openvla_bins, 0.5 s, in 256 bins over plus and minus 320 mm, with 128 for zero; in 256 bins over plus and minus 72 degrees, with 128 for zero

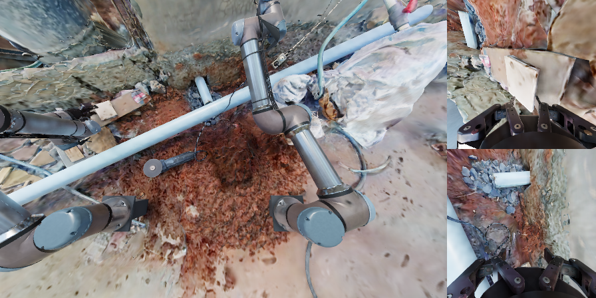R 200 -628 782, 6 -6 100, -13 -99 -5, 88. L -886 -269 861, 8 -51 86, -66 62 43, 50. Camera 1029, 0 -27 -96

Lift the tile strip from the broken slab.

134 136 178 127 138 130 167 121 132 121 128 128 128 145
